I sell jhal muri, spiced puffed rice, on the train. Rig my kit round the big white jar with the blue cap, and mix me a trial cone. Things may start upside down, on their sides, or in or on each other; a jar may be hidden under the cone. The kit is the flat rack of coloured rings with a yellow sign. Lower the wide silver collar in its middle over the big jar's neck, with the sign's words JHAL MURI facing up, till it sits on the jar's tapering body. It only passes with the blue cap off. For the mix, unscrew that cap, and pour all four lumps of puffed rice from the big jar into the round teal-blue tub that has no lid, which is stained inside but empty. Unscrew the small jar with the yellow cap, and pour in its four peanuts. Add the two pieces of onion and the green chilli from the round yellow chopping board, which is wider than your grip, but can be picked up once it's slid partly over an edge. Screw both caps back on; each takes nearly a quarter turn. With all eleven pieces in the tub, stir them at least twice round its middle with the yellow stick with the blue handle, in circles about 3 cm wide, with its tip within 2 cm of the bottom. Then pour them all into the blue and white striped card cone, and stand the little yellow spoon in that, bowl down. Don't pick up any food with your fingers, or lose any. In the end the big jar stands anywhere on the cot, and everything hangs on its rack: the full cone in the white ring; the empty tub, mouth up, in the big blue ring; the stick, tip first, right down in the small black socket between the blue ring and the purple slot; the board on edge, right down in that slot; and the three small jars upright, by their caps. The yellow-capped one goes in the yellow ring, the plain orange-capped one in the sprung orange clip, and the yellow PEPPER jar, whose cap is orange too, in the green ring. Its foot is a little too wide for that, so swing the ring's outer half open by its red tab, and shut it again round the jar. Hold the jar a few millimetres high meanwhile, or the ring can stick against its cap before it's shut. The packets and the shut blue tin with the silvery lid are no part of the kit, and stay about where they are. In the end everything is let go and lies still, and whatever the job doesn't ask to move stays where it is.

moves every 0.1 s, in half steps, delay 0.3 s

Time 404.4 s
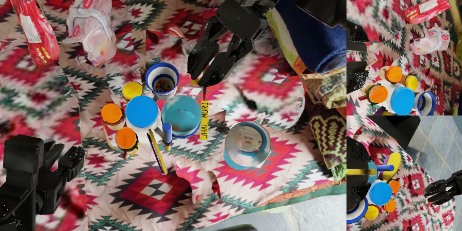C569 R515640321446568451431498573009e606591288 L447659291507571570598510480017e383584194

R484504507495506503492
R484504507495506503492
R477502509493506505492
R472504508492506506492
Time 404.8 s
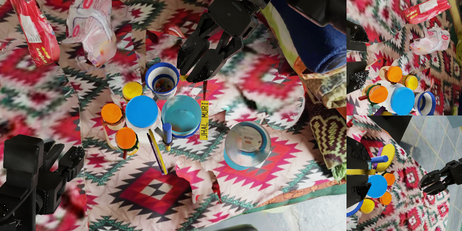C569 R510640323441564451435499576009e603592289 L447659291507571570598510480017e383584194

R473506510492508506492
R473504510493508505492
R473504510493508505492
R473502510493508505492
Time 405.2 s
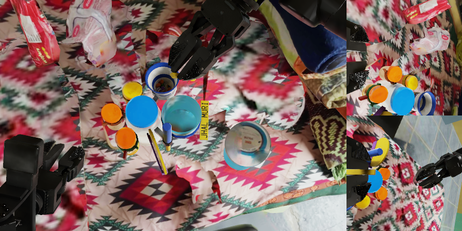C569 R505640325436559451438499578009e600594290 L447659291507571570598510480017e383584194

R484506507495506503492
R482504506495506503492
R478504507493506505492
R474506508493506505492
